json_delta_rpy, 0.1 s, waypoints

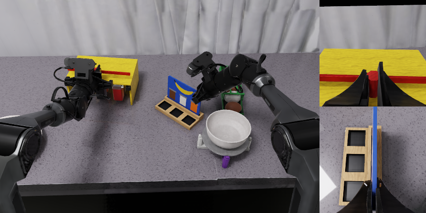R 455 -120 103, 40 44 -81, 74 -67 0, 4. L 531 204 135, 98 -12 -19, -12 -99 -1, 15. Camera -251 0 726, 72 0 -69, 0 -100 0

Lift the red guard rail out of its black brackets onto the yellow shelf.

{"right": {"position": {"x": 0.9, "y": -1.1, "z": -1.8}, "rotation": {"roll": -0.2, "pitch": 0.2, "yaw": -0.1}, "grip": 0.00}, "left": {"position": {"x": 4.6, "y": 2.1, "z": -5.9}, "rotation": {"roll": -0.2, "pitch": 0.5, "yaw": 0.6}, "grip": 0.00}}
